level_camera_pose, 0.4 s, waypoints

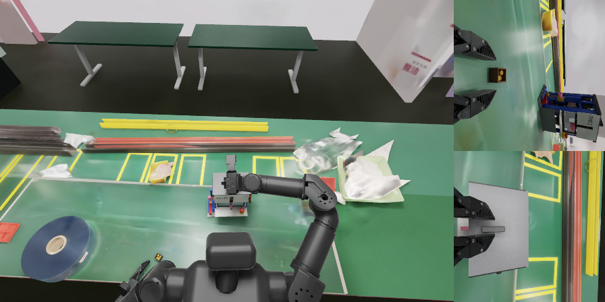R 33 971 590, -1 86 50, 100 0 3, 26. L -397 1297 270, 42 27 87, 90 -1 -44, 55. Camera 1324, 1 77 64, 100 -1 0
R508743398499586550600500503026 L401824317542527587590499456055

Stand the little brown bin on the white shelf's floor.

R508743398499587550600500503027 L404826325543527586590499456056
